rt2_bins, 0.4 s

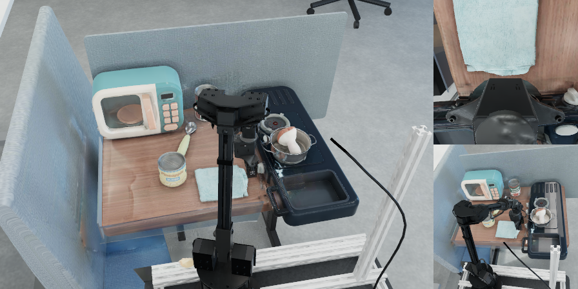R 284 -120 38, -4 -6 -100, 100 -8 -3, 32. Camera -401 85 763, 73 -13 -67, -18 -98 0

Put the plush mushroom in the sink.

0 124 127 159 130 129 73 86
